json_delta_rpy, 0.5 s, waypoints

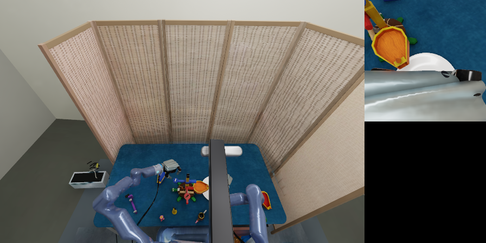R 465 -163 163, 25 57 -79, 88 -48 -7, 23, tips -33 86 128, -31 131 131, -28 83 92, -42 84 79, -72 97 93. L 429 157 266, -40 -24 -88, 65 -76 -9, 43, tips 18 77 126, 15 140 128, 15 85 84, 29 85 71, 58 99 87. Camera -56 73 1302, 70 4 -72, 5 -100 0

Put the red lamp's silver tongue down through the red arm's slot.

{"right": {"position": {"x": -42.4, "y": -186.4, "z": -36.6}, "rotation": {"roll": -2.7, "pitch": -4.3, "yaw": -10.9}, "grip": 0.32, "thumb": {"thumb_x": 0.1, "thumb_y": 0.1, "thumb_z": -0.1}, "index": {"index_x": 0.1, "index_y": -0.2, "index_z": -0.1}}, "left": {"position": {"x": -0.1, "y": 0.1, "z": 0.3}, "rotation": {"roll": -0.1, "pitch": 0.0, "yaw": 0.0}, "grip": 0.52, "thumb": {"thumb_x": 0.0, "thumb_y": 0.2, "thumb_z": -0.1}, "index": {"index_x": 0.0, "index_y": -0.3, "index_z": 0.0}, "little": {"little_x": 0.0, "little_y": -0.1, "little_z": -0.1}}}
